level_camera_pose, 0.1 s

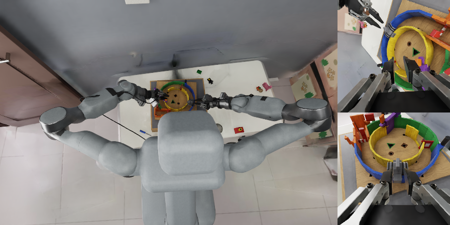R 171 1141 440, -72 63 28, 35 -2 94, 22. L -14 1087 453, 72 67 19, -55 71 -44, 17. Camera 1316, 0 95 31, 100 0 0
R543785360428563528535498594022 L496772363572567519445571456017

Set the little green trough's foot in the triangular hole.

R546782362431565531541500591026 L495771363572567519446571455019
